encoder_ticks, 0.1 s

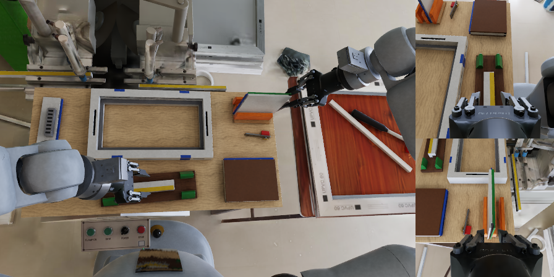R joints 55 28 -96 81 43 -6 -82, 472 -323 316, -2 47 -88, 100 4 0, 26. L joints 94 49 -57 -141 -100 22 14, 244 31 279, 6 -50 -86, -99 -11 0, 41. Camera 142 9 1068, 27 -15 -95, 0 -99 16
2675,2363,959,2964,2542,1984,1118,26,3113,2604,1402,441,910,2301,2204,41

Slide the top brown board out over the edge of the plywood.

2690,2298,948,2998,2509,1974,1138,0,3113,2604,1402,441,910,2301,2204,42
